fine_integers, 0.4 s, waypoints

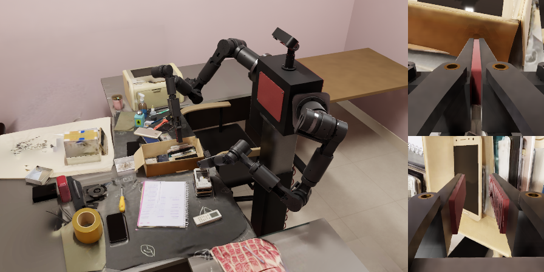R 421 -182 136, 0 43 -90, 0 -90 -43, 24. L 361 -41 63, 13 -77 -62, -99 -15 -1, 0. Camera 869 1408 1282, -29 -77 -56, -94 35 0
42094,-18248,13565,-26965,16,-60,2398,36072,-4052,6264,18277,-15768,8957,0

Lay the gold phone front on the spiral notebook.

37414,-14870,6445,-27022,59,10,2572,36048,-4070,6236,18300,-15711,8926,0
